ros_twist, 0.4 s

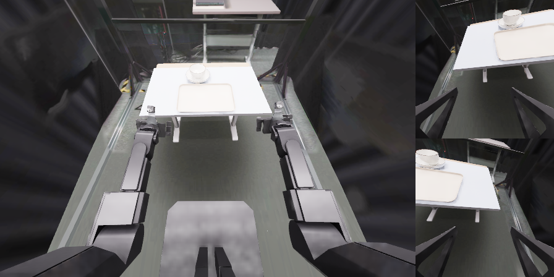R 617 -273 137, 87 -9 -49, -1 -98 17, 99. L 608 266 114, 84 8 -53, 0 -99 -15, 99. Base. Camera 219 27 630, 50 -1 -87, 0 -100 1

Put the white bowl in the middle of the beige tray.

right_twist: {linear: {x: 0.000, y: 0.000, z: 0.000}, angular: {x: 0.00, y: 0.00, z: 0.00}}
right_gripper: {position: 0.099}
left_twist: {linear: {x: 0.000, y: 0.000, z: 0.000}, angular: {x: 0.00, y: 0.00, z: 0.00}}
left_gripper: {position: 0.099}
cmd_vel: {linear: {x: 0.052, y: 0.000}, angular: {z: 0.000}}
